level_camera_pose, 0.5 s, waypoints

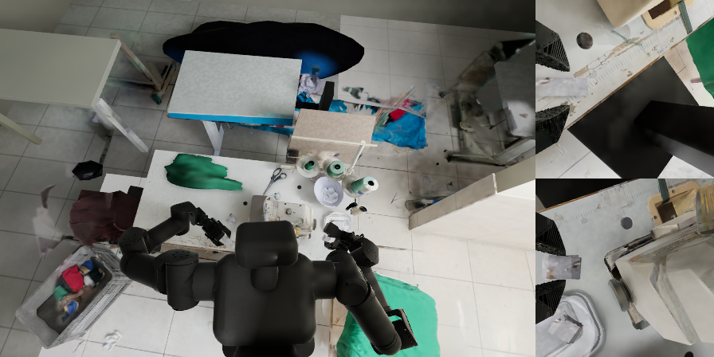R 292 1330 161, -27 95 17, 53 -1 85, 29. L -229 1408 166, 37 87 -34, -68 0 -74, 41. Camera 1451, -1 94 34, 100 1 0
R573833290473595517553499585029 L443852292537587466432500426041

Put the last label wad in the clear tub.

R578829291473594521563500578019 L443852291537586466432500426040
